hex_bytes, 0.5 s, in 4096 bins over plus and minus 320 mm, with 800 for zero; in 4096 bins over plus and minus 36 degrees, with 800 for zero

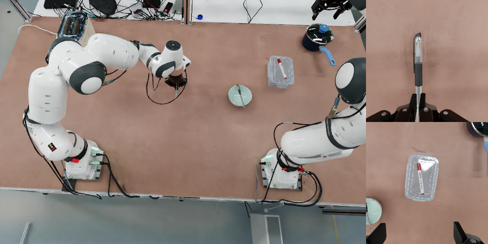R 612 673 760, 3 100 -4, 100 -3 3, 89. L -41 1091 668, 2 100 -1, 100 -2 -5, 8. Camera 1133, 0 93 38, 100 0 0

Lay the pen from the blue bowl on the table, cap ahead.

8008008008008008000007F18128098078057F1FFF
